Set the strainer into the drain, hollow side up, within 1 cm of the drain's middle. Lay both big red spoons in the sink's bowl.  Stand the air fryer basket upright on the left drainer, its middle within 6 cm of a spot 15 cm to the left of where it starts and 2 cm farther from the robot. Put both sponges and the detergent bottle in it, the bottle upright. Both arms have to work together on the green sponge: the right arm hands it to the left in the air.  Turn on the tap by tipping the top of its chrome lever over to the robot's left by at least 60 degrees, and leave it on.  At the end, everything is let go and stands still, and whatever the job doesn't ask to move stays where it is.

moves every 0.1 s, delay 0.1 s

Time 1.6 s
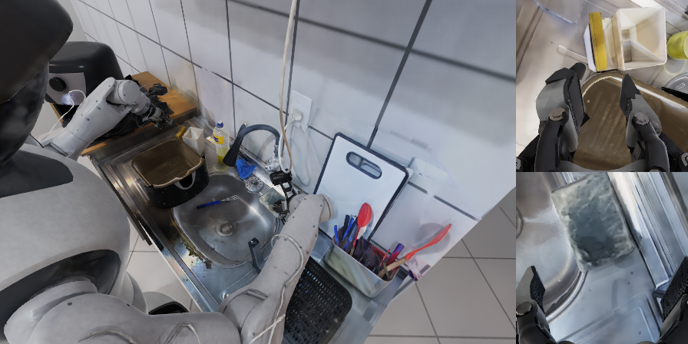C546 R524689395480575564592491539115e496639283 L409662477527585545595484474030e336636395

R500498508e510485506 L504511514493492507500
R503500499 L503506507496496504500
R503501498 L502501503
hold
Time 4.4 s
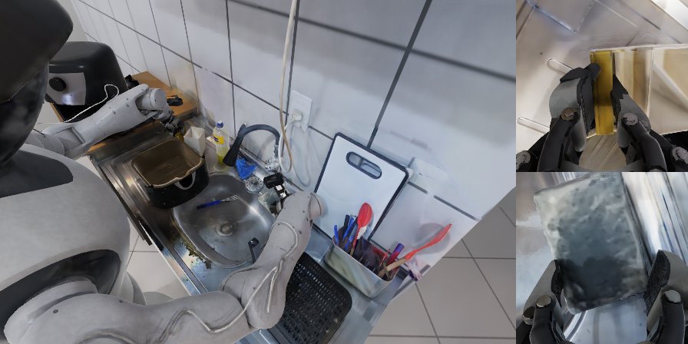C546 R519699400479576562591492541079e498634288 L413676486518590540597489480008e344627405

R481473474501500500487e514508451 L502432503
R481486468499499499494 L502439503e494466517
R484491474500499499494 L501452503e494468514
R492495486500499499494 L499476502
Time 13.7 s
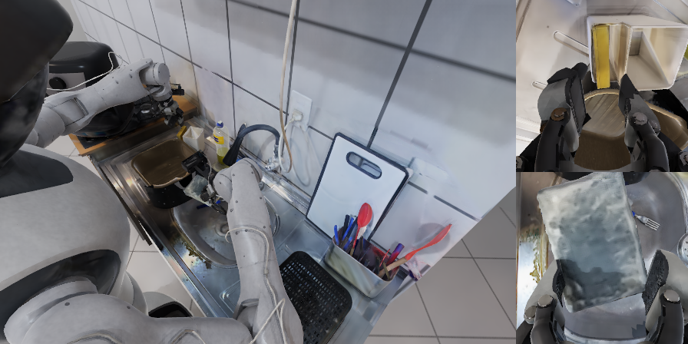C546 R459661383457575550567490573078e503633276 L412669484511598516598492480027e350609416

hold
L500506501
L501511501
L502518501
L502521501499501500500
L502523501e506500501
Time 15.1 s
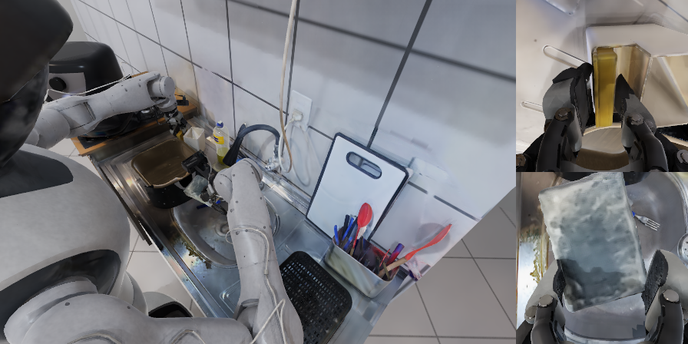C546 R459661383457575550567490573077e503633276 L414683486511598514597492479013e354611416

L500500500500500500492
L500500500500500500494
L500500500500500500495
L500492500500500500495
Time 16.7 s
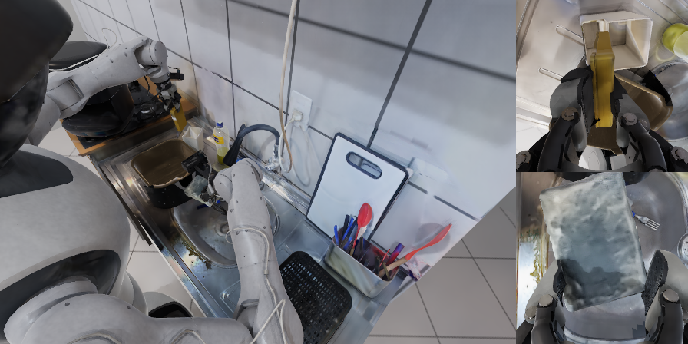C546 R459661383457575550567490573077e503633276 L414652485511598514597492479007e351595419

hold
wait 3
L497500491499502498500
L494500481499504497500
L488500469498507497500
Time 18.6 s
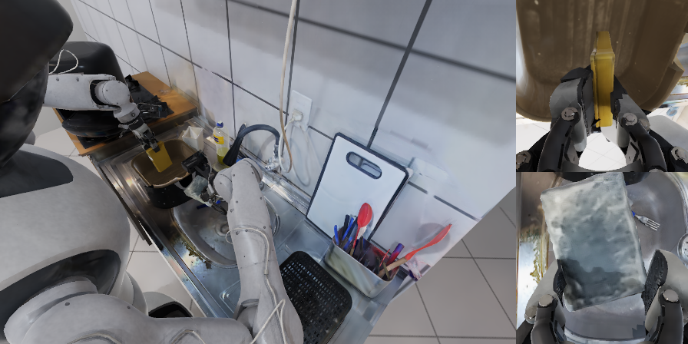C546 R459661383457575550567490573076e503633276 L403669437532595498579472446007e314584401

L497541498
L498526498
L499514498
L500506499500500500520
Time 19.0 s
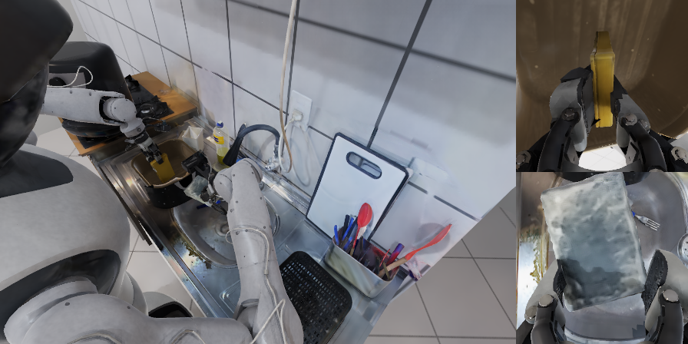C546 R459661383457575550567490573076e503633276 L403683437532595497579472446007e317588404

L500504500500500500520
L500502499500500500514
L500501499
L498484499
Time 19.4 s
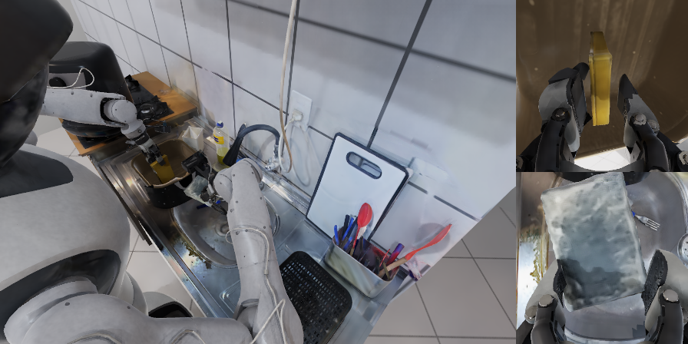C546 R459661383457575550567490573076e503633276 L403684437532595497579472446025e317588403

L495466500
L504447498504506495500
L511439493507512490500
L521448485509519485500
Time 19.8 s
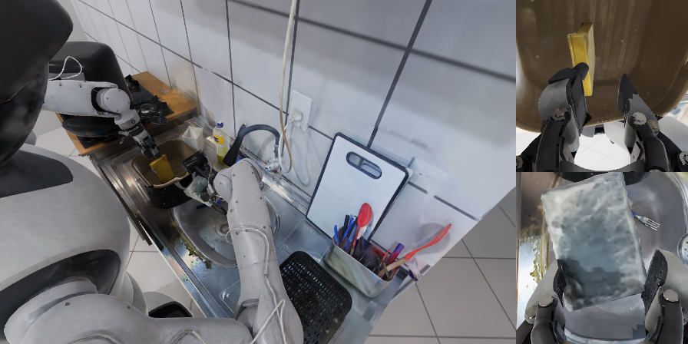C546 R459661383457575550567490573076e503633276 L404666435537593498573469438026e313582399

L527459482511523482500e490480486
L528469476512525481500e493482489
L526475472512525482500
L526482467511524482540
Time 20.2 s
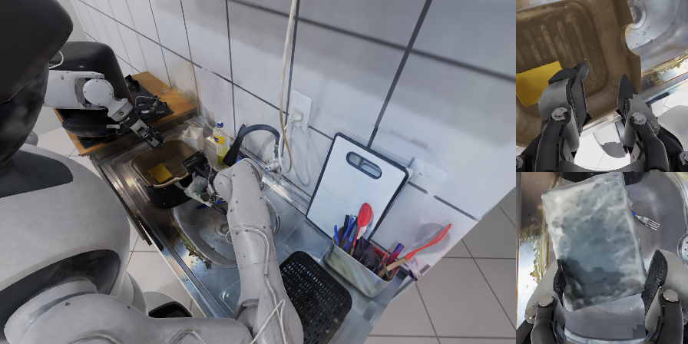C546 R459661383457575550567490573076e503633276 L417650425560580496537467413026e309577394

L527486464511524482540
L526493459511525482540
L527498456511525482540
L527502452510525482540
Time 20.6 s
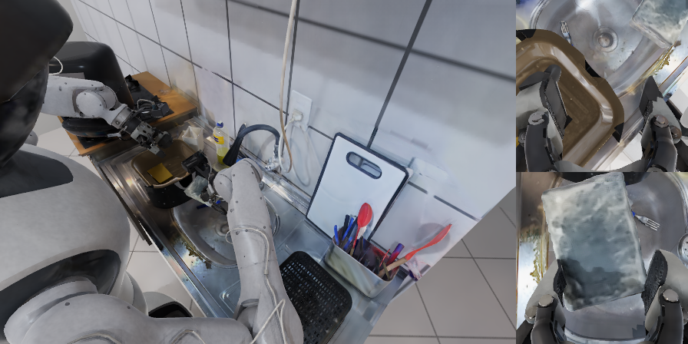C546 R459661383457575550567490573076e503633276 L429645409576563484496481402083e309578395

R500500500500500500504 L527503450510525482533
L522503459508521486518
L517502467506516489507
L509501483503508494500
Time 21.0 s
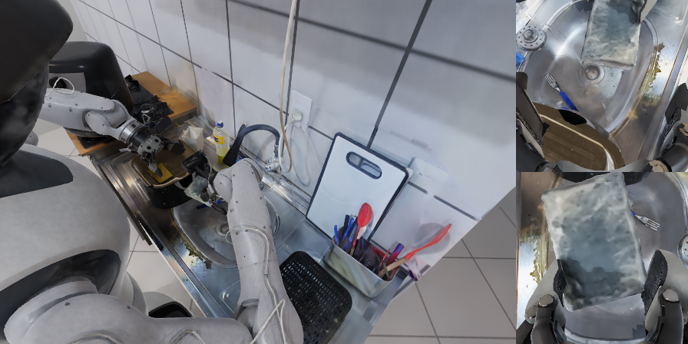C546 R459661383457575550567490573076e503633276 L439645393581549469465499407116e313582399

L502501493500503499500
hold
hold
hold
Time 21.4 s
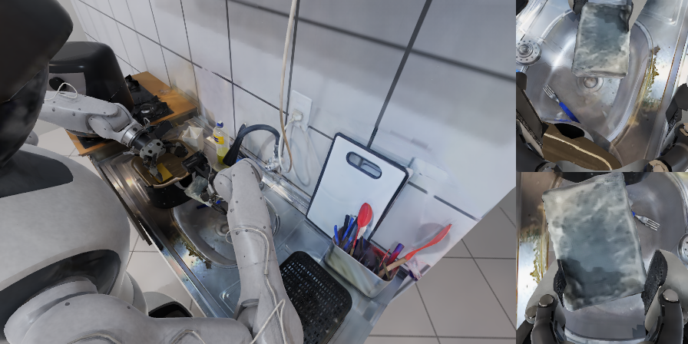C546 R459661383457575550567490573076e503633276 L439645391581549467462499407116e314585401

hold
L507507498500502500500
L513514496500503500500
L519521493500503500500
L521526491500503500500
L522527488
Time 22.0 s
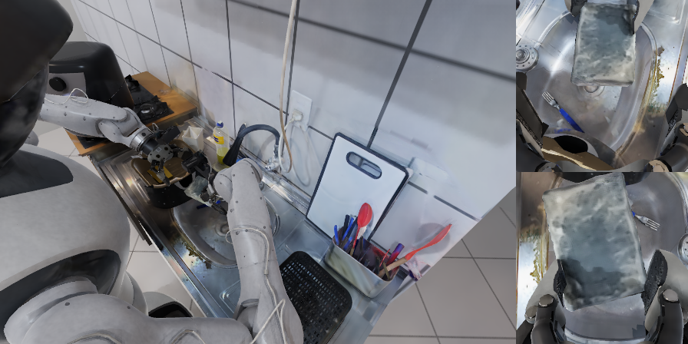C546 R459661383457575550567490573076e503633276 L446652389580548464458500409116e320591406

L521526488
L516520489
L511515492
L506509496500500500492
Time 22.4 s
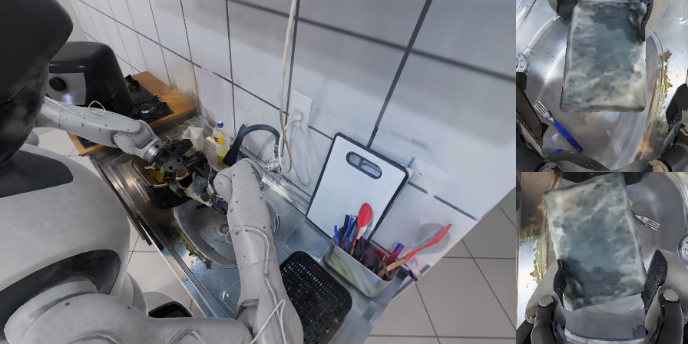C546 R459661383457575550567490573076e503633276 L453660385579548463458500409116e327599410

L502506497500500500492
L500503499499500500484
L500501499499500501484
L499501500500500501484
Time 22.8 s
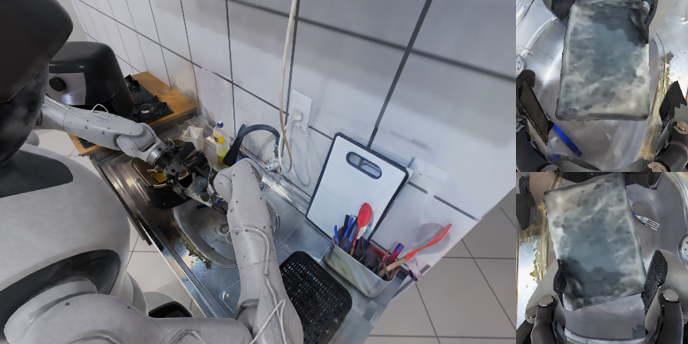C546 R459661383457575550567490573076e503633276 L454661385579548463458499409102e328600410

L500500499500500500484
L500500499500501500484
L499500498500501500484
L500500499500500500484
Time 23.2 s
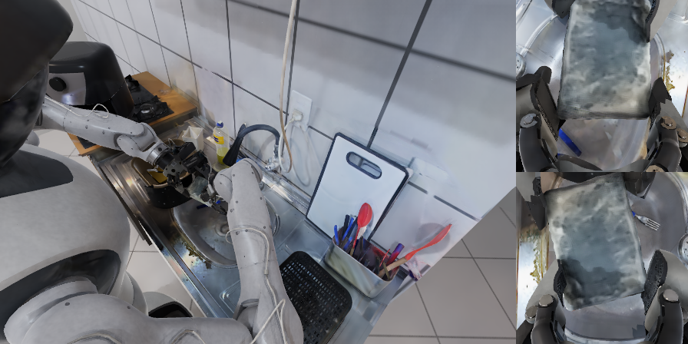C546 R459661383457575549567491573076e504633276 L454662385579549463458499409079e328600410

L500500498500500500484
L500500498500500500492
L500500499500500500492
L500500499499500500492
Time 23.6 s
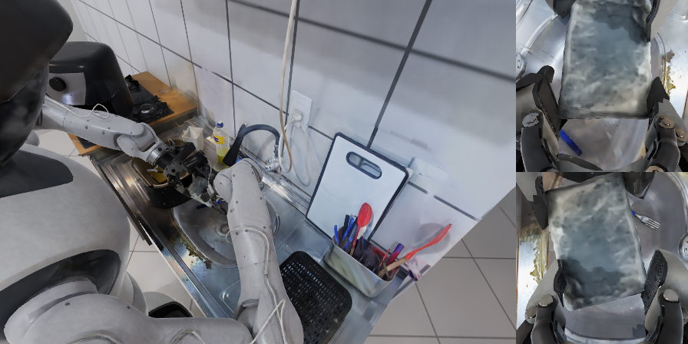C546 R459661383457575549567491574076e504633276 L454662385579549463458500409079e328600410

R500499500500500500534
R500499500500500500534
R500499500500500500524
R500499499500500500507
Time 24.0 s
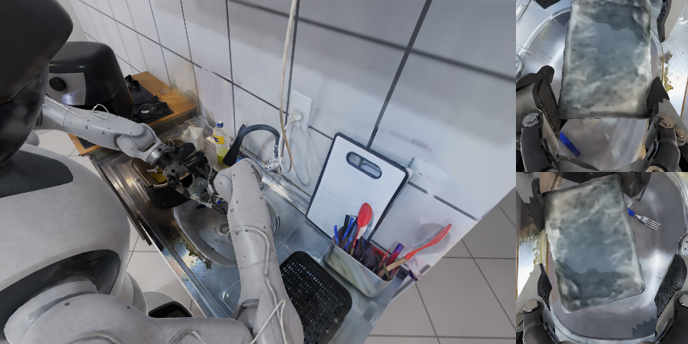C546 R459661383457575550567490573108e504633275 L454662384579548462458499409079e328600410

R513491491500502501500 L488498515502500502490
R526483482499504502500 L477497529503499504490
R547505486498513505500e510493470 L467494548504498507490
R557531494497520509500e502503469 L460493554504498508490
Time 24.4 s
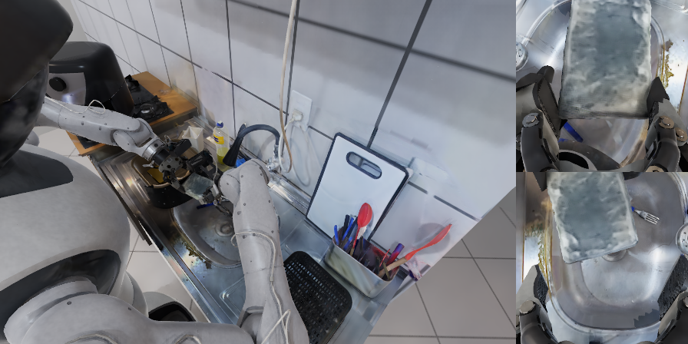C546 R467657380457573553573494568109e505632270 L445661392575554462457497410079e324595408

R563550494494523511500 L458492560506497508490
R561550494494523512500 L457493559506497509490
R555550506496524510500 L458492559505497509490
R550552517497526507500 L458492559505497508490
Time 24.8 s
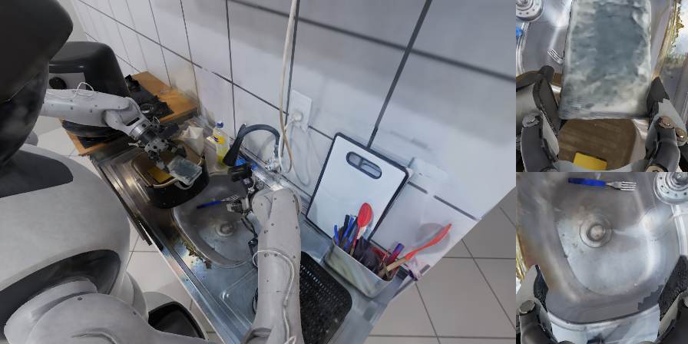C546 R492675381465571562591509541109e504635265 L427659414568565467458497409079e317588404

R525547538500524502500 L458497558506497509490
R506540554503522497500 L457502557506496511490
R485531564505518495500e468524547 L467521539507496511490
R479528565504517493500e463520553 L477540522507497512490
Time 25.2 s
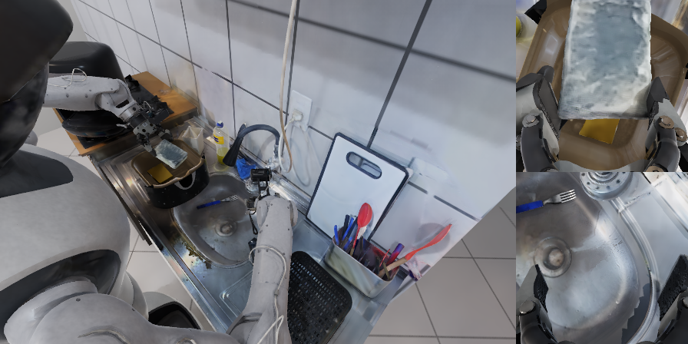C546 R501691401491569572600504508109e496642275 L411662434560577476463500407079e316586403

R477521555504513495500 L488552502505499511490
R479517544503509496500 L493554494504499510490
R490511522501505498500 L495548492503499508490
R494504508 L496542493502499507490
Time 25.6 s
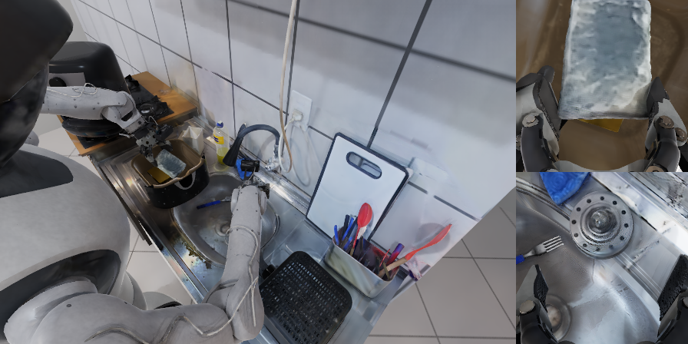C546 R495697418506565576600498493109e486646288 L408683434549586483465501406079e319590405

L497527496501499504490
R501501499 L498515498
L499506501500500500516
L499504501500500500516e500506499
